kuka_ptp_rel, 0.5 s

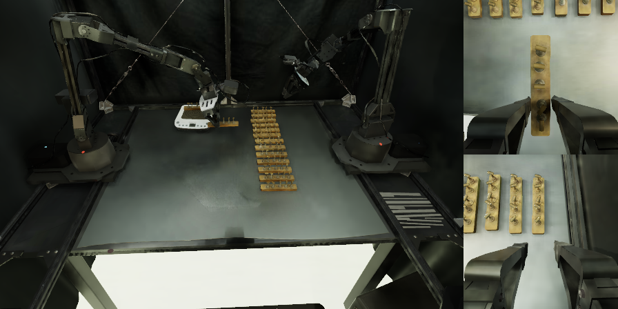R joints -77 12 22 48 54 -103, 363 -251 89, 2 64 -77, 100 -3 0, 27. L joints 16 8 18 -7 45 26, 120 49 95, 1 -34 -94, -100 4 -3, 22. Camera -696 24 588, 79 -3 -62, -4 -100 -1

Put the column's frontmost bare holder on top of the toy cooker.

R: GRIP(26.8)
L: PTP_REL {A1 11.16, A2 -1.82, A3 1.07, A4 -3.88, A5 2.44, A6 13.18}
L: GRIP(0.0)
